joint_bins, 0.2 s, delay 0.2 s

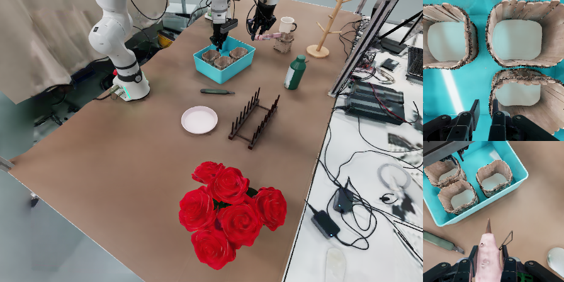R joints 19 23 14 -89 9 106 -107, 532 -149 286, -18 17 -97, 70 72 0, 33. L joints -56 28 -10 -106 7 133 -52, 279 -54 112, 1 0 -100, -29 -96 0, 20. Camera 826 -1098 776, -30 50 -81, 87 49 -2

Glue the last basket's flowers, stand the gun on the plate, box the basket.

128 128 128 128 128 128 128 1 135 124 127 124 129 128 149 59
